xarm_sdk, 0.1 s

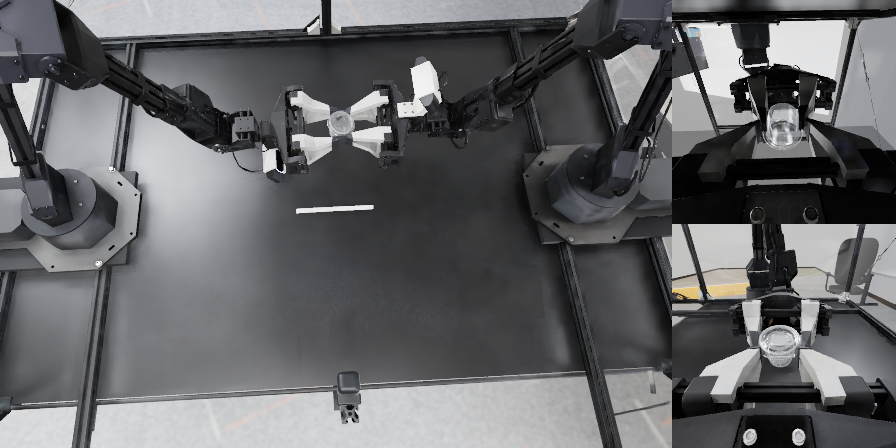R 98 -19 130, 0 100 -1, 100 0 0, 33. L 98 -13 146, 1 -100 3, 100 1 -1, 47. Camera -309 15 773, 34 -2 -94, -6 -100 0
right.set_servo_cartesian([97.9, -19.4, 130.2, -161.9, -89.3, 71.7])
right.set_gripper_position(428)
left.set_servo_cartesian([97.9, -12.5, 145.8, -17.3, 88.0, -106.4])
left.set_gripper_position(601)

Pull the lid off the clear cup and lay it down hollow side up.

right.set_servo_cartesian([97.8, -18.5, 126.5, -175.5, -88.8, 85.4])
right.set_gripper_position(391)
left.set_servo_cartesian([97.3, -13.6, 160.5, -8.0, 87.6, -97.3])
left.set_gripper_position(576)
